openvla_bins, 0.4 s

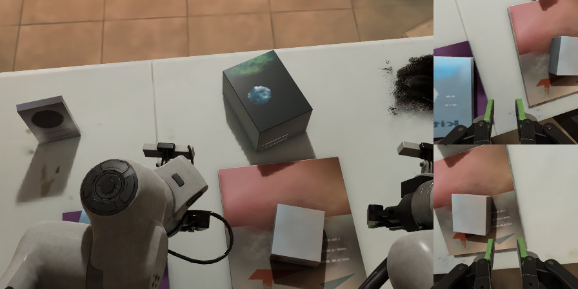R 300 140 912, -17 25 95, 98 13 14, 35. L -64 143 905, 17 28 95, 98 2 -18, 34. Camera 1104, 0 -43 -90

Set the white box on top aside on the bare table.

104 141 165 110 120 141 23 197 129 174 106 144 135 24
